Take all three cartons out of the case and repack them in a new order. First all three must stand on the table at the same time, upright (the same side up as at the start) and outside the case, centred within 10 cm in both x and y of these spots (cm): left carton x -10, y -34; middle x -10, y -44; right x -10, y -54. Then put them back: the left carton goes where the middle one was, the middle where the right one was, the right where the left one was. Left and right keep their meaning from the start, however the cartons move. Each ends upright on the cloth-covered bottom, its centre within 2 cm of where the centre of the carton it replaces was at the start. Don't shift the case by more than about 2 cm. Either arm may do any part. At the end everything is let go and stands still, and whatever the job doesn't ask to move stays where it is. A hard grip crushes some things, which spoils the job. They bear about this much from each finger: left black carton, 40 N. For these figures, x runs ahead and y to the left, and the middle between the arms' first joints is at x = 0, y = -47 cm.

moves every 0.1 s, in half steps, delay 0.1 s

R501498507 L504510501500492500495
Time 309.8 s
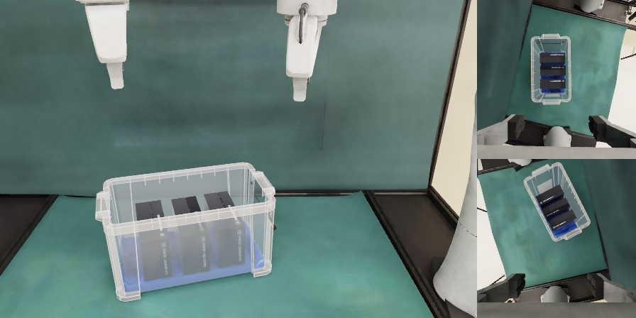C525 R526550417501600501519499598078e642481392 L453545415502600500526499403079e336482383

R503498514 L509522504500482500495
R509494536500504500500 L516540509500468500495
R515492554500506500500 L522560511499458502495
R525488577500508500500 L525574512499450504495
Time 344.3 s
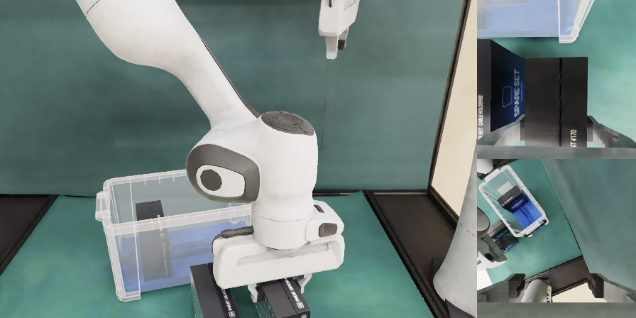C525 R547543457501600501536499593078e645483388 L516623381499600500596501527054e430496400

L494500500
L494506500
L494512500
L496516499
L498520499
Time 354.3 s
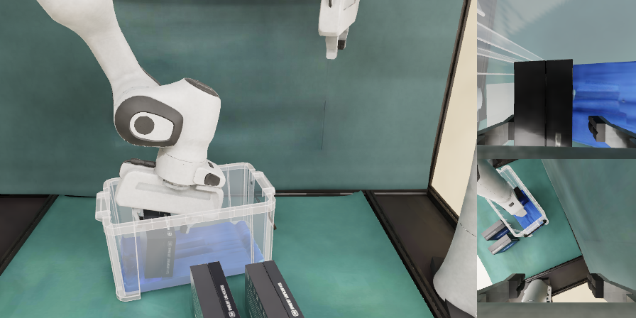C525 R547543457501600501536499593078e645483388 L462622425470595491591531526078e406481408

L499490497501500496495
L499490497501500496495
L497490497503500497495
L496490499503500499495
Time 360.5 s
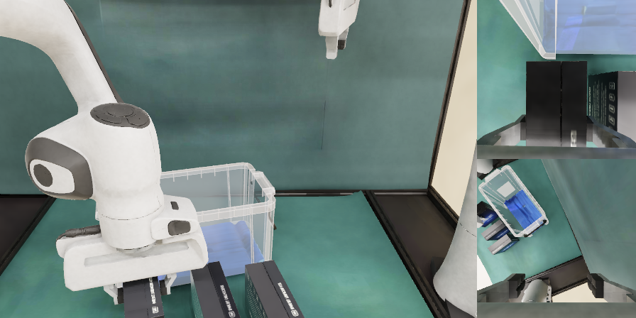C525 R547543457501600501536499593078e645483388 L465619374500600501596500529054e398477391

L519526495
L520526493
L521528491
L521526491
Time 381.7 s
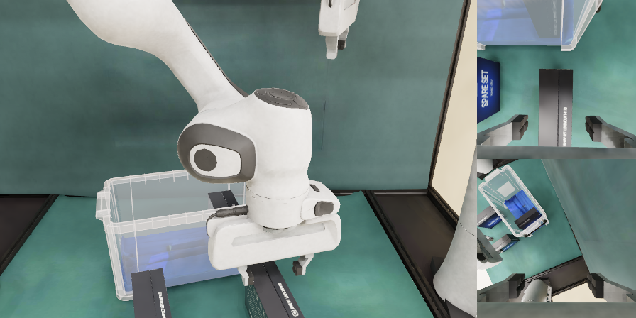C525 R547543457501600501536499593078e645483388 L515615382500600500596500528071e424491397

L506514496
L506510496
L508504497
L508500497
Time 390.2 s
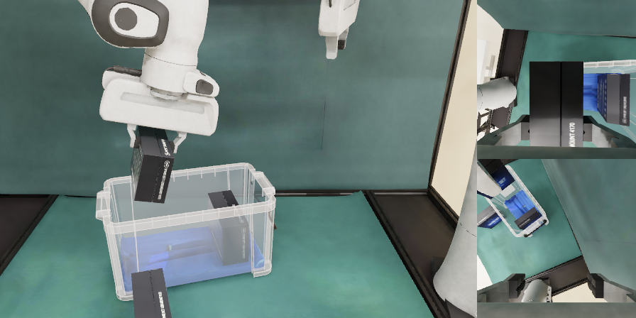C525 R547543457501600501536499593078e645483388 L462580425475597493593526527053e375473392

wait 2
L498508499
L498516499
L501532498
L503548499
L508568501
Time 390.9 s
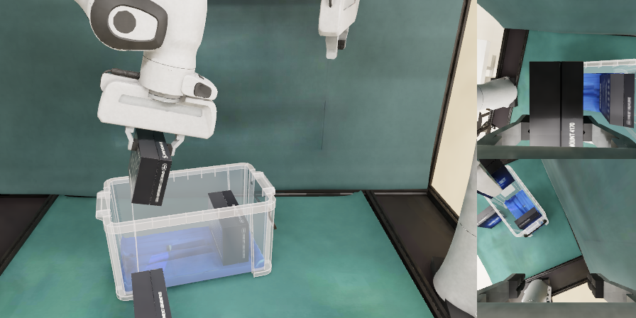C525 R547543457501600501536499593078e645483388 L461581425475596493593526527053e375473392

L512586503
L514602503
L516612504
L516592504
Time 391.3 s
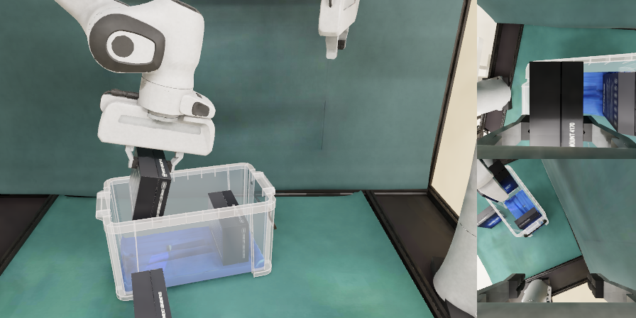C525 R547543457501600501536499593078e645483388 L460591425476597493593525526053e380473394

L516592504
L517586505
L515570506
L513568505
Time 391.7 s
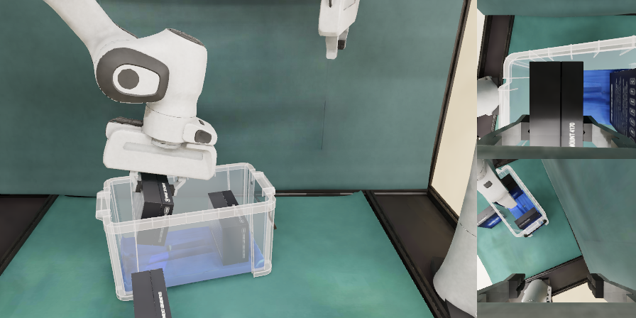C525 R547543457501600501536499593078e645483388 L461603425475597493593526525053e389474398

L513562505
L514558503
L512544503
L510540502
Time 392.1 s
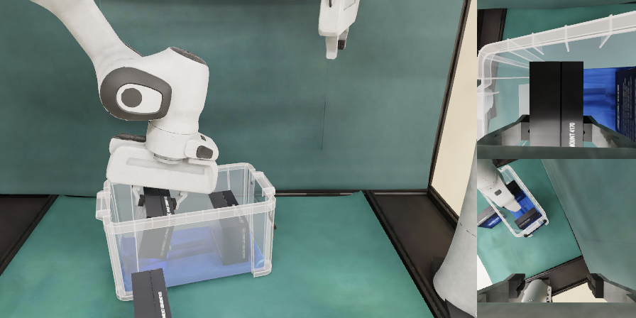C525 R547543457501600501536499593078e645483388 L461610425475596492593526525053e394476400

L511536504
L511536504
L511536504
L509536504
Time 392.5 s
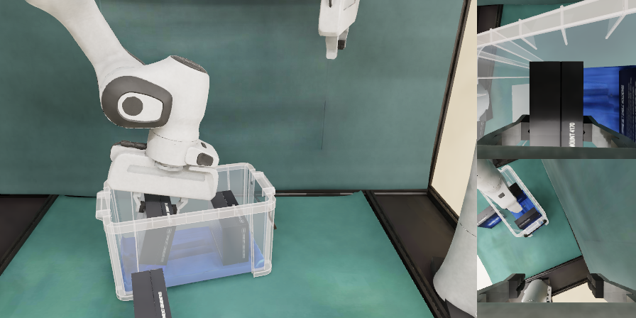C525 R547543457501600501536499593078e645483388 L461613425475596492593526525053e397477402

L509538504
L509536504
L511530504
L511524504
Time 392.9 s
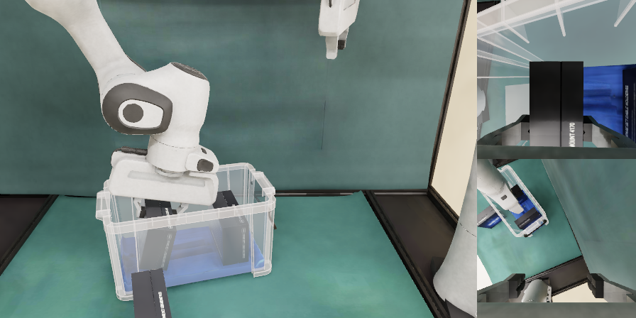C525 R547543457501600501536499593078e645483388 L461616425475596492593526525053e399478403

L511520504
L510516506
L510516506
L509516504
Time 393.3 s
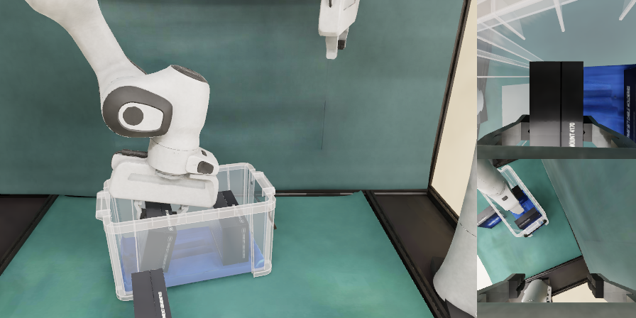C525 R547543457501600501536499593078e645483388 L461617425475597493593526525053e400478403

L507512503
L507508503
L507502503
L507500503
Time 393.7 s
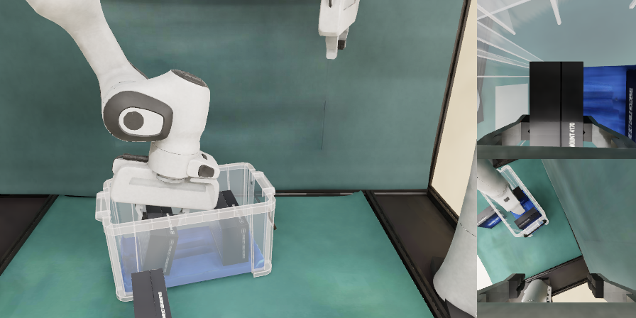C525 R547543457501600501536499593078e645483388 L461619425475597493593526527053e402479404

L507500503
L506500502
L504500501
hold
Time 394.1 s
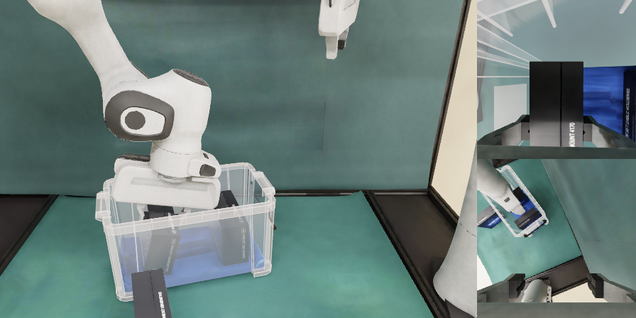C525 R547543457501600501536499593078e645483388 L462619425476597493593525527053e402479404

hold
hold
L498498499500502500525
L498498499500502500525
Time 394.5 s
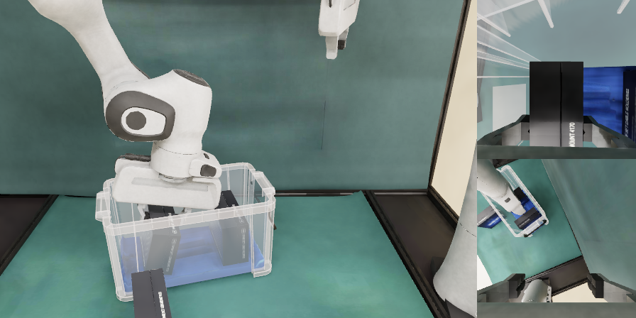C525 R547543457501600501536499593078e645483388 L462619426476597493593525527058e403479404

L499500497500502500515
L495500496
L495500496
L495498496
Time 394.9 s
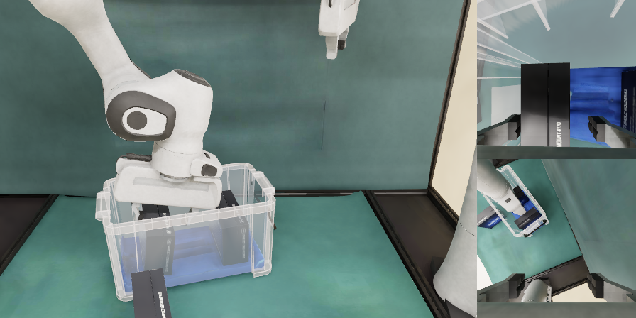C525 R547543457501600501536499593078e645483388 L463619426476597493593525527078e403479404

L495498496
L494498498
L491486496
L484474496
L484442496
L484410496499500497500
L489376480501500492500
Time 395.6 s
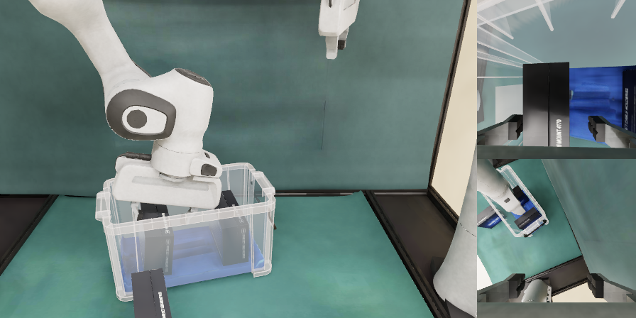C525 R547543457501600501536499593078e645483388 L462617426475596493593526526078e401479403

L493354465502500486500
L495378433502500484495
L492414406500498483495
L488450392499498487495
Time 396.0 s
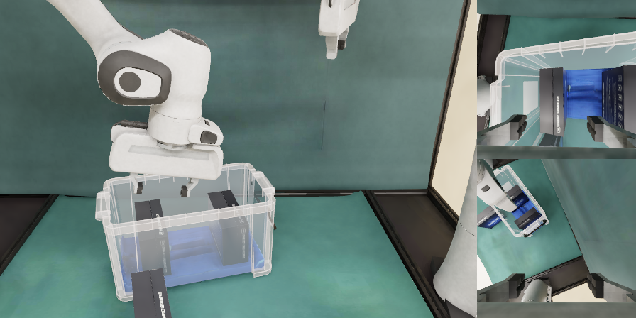C525 R547543457501600501536499593078e645483388 L464602424478597496594522526074e389475397

L487478387498496488500
L490492390498496488500
L498496393499494487500
L499496396501494487500
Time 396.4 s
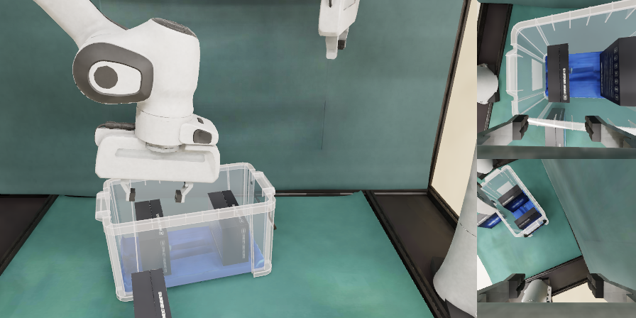C525 R547543457501600501536499593078e645483388 L465596407483599497595517525070e380473391

L501494397502494486500
L500492399500494485500
L498504402500494485500
L497514406500494485500
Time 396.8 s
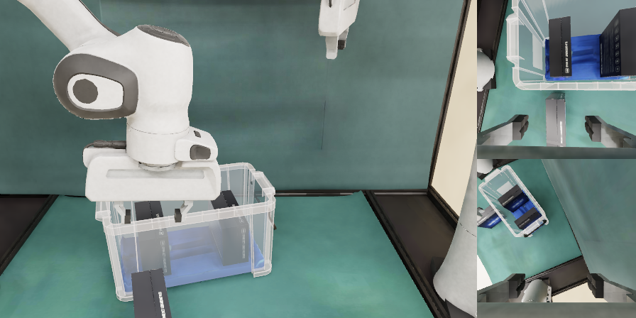C525 R547543457501600501536499593078e645483388 L467597391488599499596512525070e379473389

L495524410500494485500
L496546425499494487500
L498562441498494488500
L497570458497494492500
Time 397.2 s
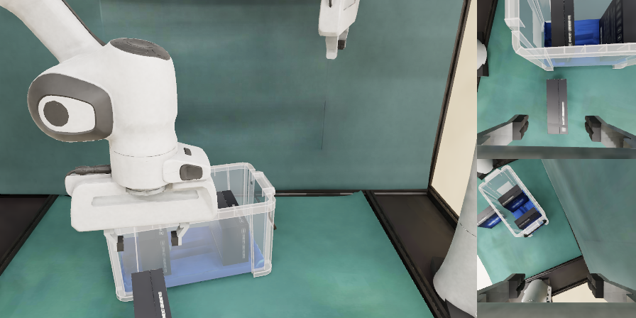C525 R547543457501600501536499593078e645483388 L467600378495600500597504525070e380473387

L499560476498496495500
L499554487
L500546494
L501540496
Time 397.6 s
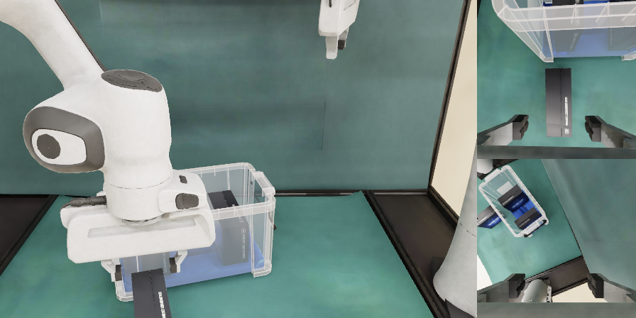C525 R547543457501600501536499593078e645483388 L467608374497600499597503526070e388474387

L501534498501496496500
L500530500
L501522503
L500520504
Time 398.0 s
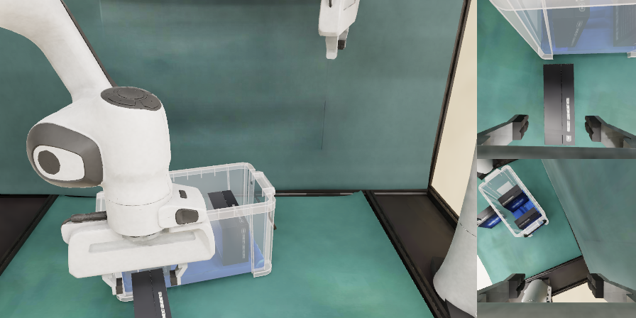C525 R547543457501600501536499593078e645483388 L467613373498600500597502526070e393475388

L501518507
L501520507
L501522509500496496500
L503518510
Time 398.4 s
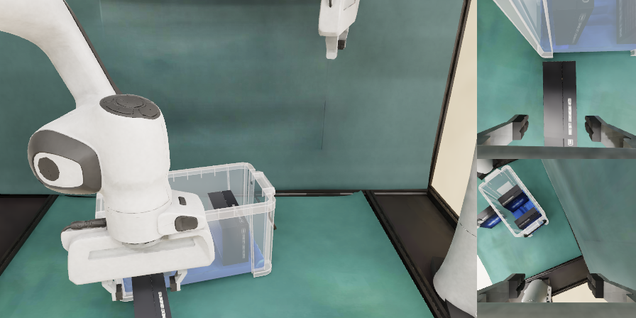C525 R547543457501600501536499593078e645483388 L467615372498600501597502526070e396476389

L501514509
L501508509
L501504509
L501502509
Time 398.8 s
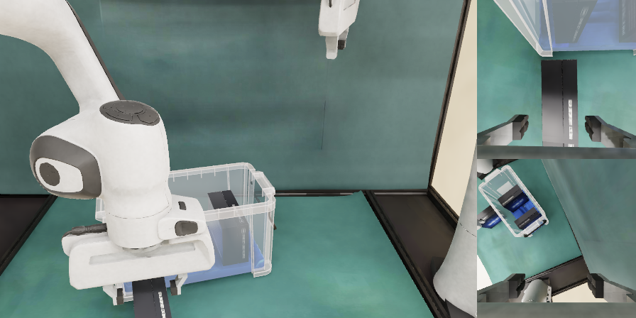C525 R547543457501600501536499593078e645483388 L467617372499600500597501526070e398477389

L501502509
L499502508
L498502506
L497502501
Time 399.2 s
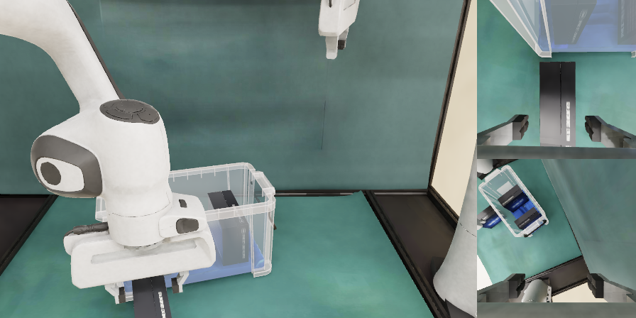C525 R547543457501600501536499593078e645483388 L468617374500600500596500527070e398477389

hold
L498500495
hold
hold
